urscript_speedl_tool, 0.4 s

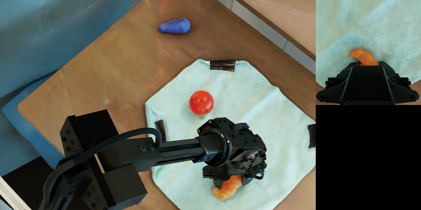R 123 833 245, 0 100 0, 100 0 9, 32. Camera 851, 0 91 41, 100 0 0

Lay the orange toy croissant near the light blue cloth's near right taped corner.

speedl(in_tool([-0.002, -0.005, 0.004, 0.04, -0.01, -0.01]), a=5)
rq_move(1)
